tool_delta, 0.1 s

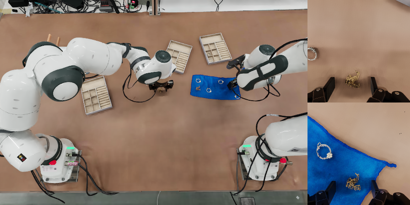R 482 1019 495, 0 100 0, 88 0 48, 68. L 30 1026 470, 0 100 0, 100 0 7, 68. Camera 1035, -1 93 35, 100 1 0

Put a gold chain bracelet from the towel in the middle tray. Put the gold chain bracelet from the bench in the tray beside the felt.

R500499500500500500499 L498497497500500500501
